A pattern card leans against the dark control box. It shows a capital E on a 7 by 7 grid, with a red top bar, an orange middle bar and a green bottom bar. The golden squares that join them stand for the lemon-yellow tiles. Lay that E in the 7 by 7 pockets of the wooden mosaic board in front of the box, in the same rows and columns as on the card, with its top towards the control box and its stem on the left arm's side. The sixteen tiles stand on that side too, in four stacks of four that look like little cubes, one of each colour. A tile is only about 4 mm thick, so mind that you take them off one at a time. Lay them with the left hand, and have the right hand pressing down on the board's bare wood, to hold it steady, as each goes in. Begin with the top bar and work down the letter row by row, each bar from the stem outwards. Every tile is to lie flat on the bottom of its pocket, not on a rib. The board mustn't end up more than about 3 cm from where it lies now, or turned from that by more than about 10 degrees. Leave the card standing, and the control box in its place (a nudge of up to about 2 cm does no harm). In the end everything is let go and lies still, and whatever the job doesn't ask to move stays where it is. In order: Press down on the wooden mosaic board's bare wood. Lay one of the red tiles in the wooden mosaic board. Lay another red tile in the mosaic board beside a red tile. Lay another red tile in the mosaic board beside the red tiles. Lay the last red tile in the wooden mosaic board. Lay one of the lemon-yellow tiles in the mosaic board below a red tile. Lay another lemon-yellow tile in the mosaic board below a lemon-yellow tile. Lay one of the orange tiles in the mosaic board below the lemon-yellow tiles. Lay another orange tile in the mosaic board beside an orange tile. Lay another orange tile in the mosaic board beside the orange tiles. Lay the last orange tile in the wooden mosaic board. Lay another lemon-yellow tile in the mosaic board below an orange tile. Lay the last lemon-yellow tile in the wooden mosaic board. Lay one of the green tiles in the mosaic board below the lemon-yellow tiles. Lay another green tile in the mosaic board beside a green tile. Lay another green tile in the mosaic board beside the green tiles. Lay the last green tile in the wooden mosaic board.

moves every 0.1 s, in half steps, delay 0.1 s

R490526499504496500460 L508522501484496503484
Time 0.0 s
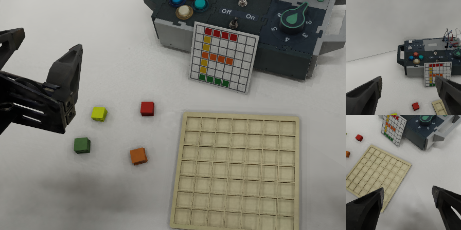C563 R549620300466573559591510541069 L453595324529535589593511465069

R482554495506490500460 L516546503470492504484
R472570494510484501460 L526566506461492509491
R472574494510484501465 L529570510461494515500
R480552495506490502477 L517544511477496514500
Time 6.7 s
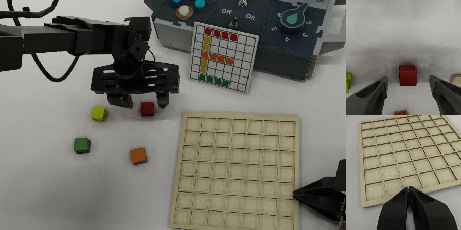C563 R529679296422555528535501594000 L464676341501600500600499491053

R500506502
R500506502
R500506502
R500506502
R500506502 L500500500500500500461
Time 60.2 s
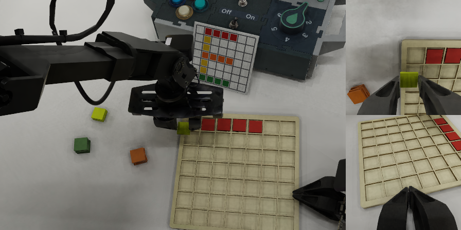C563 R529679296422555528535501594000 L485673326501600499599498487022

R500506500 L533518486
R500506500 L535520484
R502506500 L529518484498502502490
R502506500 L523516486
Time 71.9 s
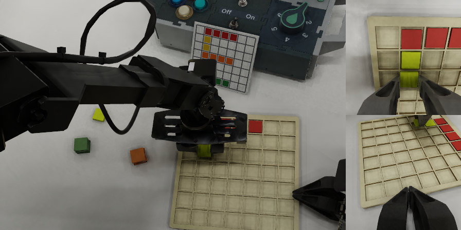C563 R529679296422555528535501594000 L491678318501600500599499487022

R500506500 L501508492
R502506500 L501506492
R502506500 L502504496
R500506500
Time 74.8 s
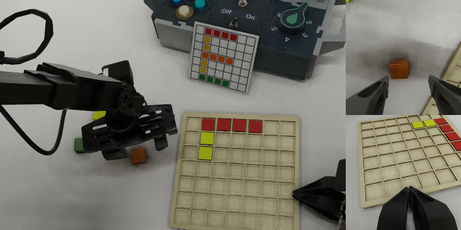C563 R529679296422555528535501594000 L463674317502600500598498517051

R502506500 L479510493498492502500
R502506500 L488514495
R500506500 L492518495
R502506500 L494520496
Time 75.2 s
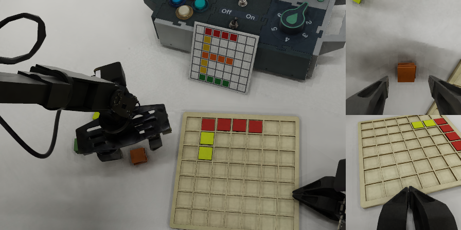C563 R529679296422555528535501594000 L461675317502600501598498520051

R502506500 L496520498
R500506500 L496514500
R502506500 L498508500
R502506500 L498506502
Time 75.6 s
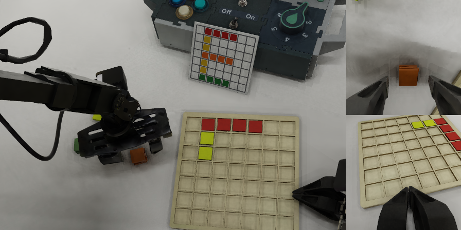C563 R529679296422555528535501594000 L461677317501600500598499520051

R502506500 L498504502
R502506500 L496504502
R500506500 L496504502
R502506500 L498502502
R502506500
R502506500
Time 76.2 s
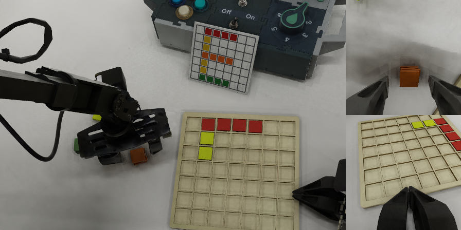C563 R529679296422555528535501594000 L461678317501600499598499521051

R502506500
R500506500 L500500502500500500463
R502506500 L500500500500500500463
R502506500 L500500500500500500476
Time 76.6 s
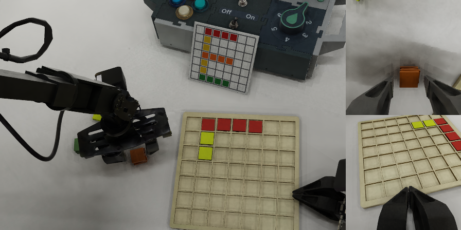C563 R529679296422555528535501594000 L461678317501600500598499521022

R502506500 L500500500500500500492
R502506500 L500500500500500500492
R502506500 L500500500500500500492
R500506500 L500490500
R500506500 L500482500
R502506500 L500448500
R502506500 L500418502
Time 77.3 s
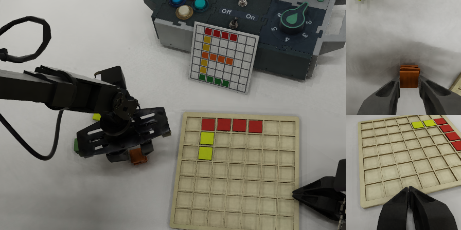C563 R529679296422555528535501594000 L461675317501600499598500521022

R502506500 L502436502
R502506500 L502468502
R502506500 L502490502
R502506500 L502494502
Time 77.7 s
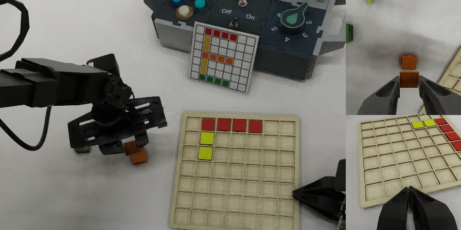C563 R529679296422555528535501594000 L460667317500600499598500521022

R500506500 L502494502
R500506500 L502496502
R500506500 L502496502
R502506500
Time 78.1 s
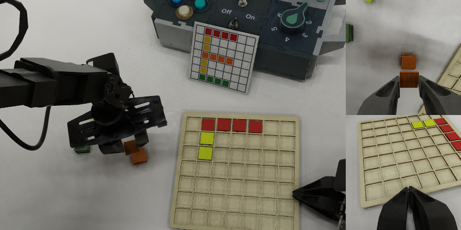C563 R529679296422555528535501594000 L460667317501600499598499521022

R502506500
R502506500
R500506500
R502506500 L526504492500512500490
R502506500 L551508486500520500490
R500506500 L573518479500526500490
R500506500 L578524475498526500490
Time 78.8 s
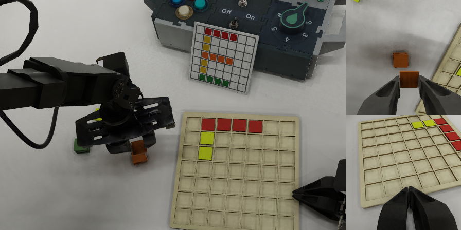C563 R529679296422555528535501594000 L467667315501600500599499512022

R502506500 L565522479498520500490
R502506500 L565524481500518500490
R502506500 L563528480500516500490
R502506500 L563528480500518502490
